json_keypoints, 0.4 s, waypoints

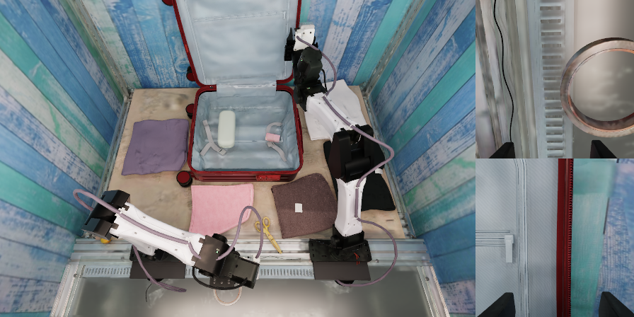R 633 -169 394, 97 1 22, -1 -100 8, 44. L -70 68 103, 3 -8 -100, -100 2 -3, 39. Camera -170 18 947, 50 2 -87, 0 -100 -2
{"right": {"points": [516.2, -170.2, 367.4, 633.4, -137.0, 391.8, 632.8, -201.1, 397.0]}, "left": {"points": [-73.3, 78.0, 222.8, -99.4, 69.1, 102.3, -40.2, 67.8, 104.1]}}

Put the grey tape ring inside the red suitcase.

{"right": {"points": [516.4, -170.1, 365.2, 633.8, -137.1, 388.5, 633.3, -200.9, 393.8]}, "left": {"points": [-79.1, 67.4, 133.8, -107.3, 76.4, 13.9, -48.3, 76.2, 14.5]}}
